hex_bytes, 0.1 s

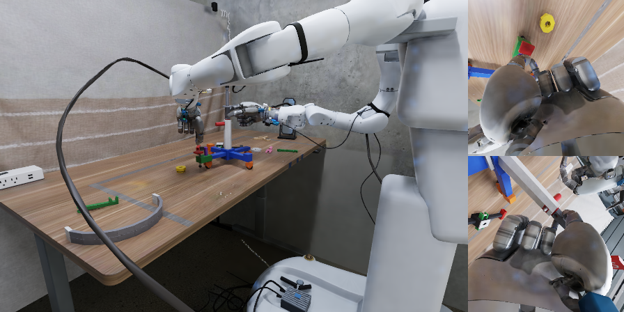R -27 118 1069, -86 29 -42, 43 -2 -90, 14, tips -46 -150 231, -44 -171 231, -20 -142 134, 1 -143 131, 21 -149 123. L -135 220 965, 0 100 0, -47 0 88, 0, tips -57 161 212, -58 167 214, -32 149 122, -11 151 120, 9 157 112. Camera 329, 0 27 96, 100 0 0

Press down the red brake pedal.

800800800800800800FFF8008008008008008008008008008008008008008008007FC7FE81C800800800FFF800800800800800800800800800800800800800800800
